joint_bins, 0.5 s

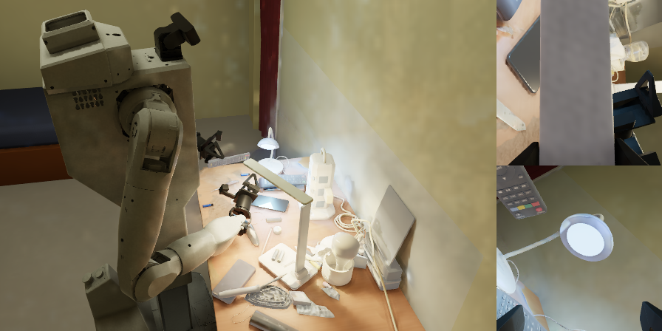R joints 21 -18 26 104 62 34 -16, 372 44 147, 56 78 27, 22 -46 86, 71. L joints -45 38 10 -122 90 42 14, 313 225 149, 52 -79 -32, -5 -40 91, 45. Camera -140 -1201 1141, 31 77 -56, 93 -37 0

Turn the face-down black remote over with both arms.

87 119 168 115 193 133 112 202 122 138 118 130 157 114 143 84
